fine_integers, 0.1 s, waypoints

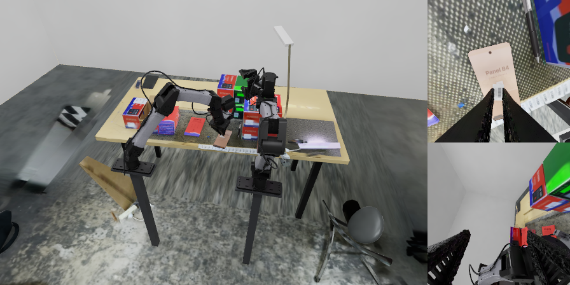R 343 -168 354, 71 71 0, 13 -13 -98, 94. L 310 -83 32, 13 -18 -97, -38 -92 12, 15. Camera -817 -261 976, 73 15 -66, 20 -98 0
34314,-16770,35357,-15461,4781,-7583,9371,31046,-8315,3230,29247,-5644,2449,1543

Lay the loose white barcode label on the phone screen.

34280,-16718,35417,-15404,4894,-7562,9386,30744,-8778,1077,29458,-5555,2025,1026
